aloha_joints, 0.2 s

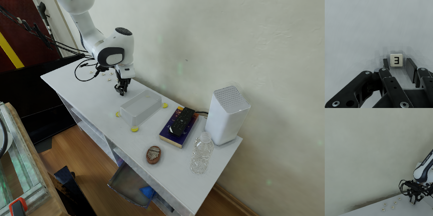R joints -10 50 14 -115 4 161 63, 535 91 15, -9 23 -97, 92 38 1, 33. Camera 191 -573 577, 50 51 -70, 70 -72 -3
[-0.166, 0.878, 0.243, -2.012, 0.074, 2.807, 1.104, 0.37]

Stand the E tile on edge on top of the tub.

[-0.166, 0.878, 0.243, -2.012, 0.074, 2.807, 1.104, 0.00]
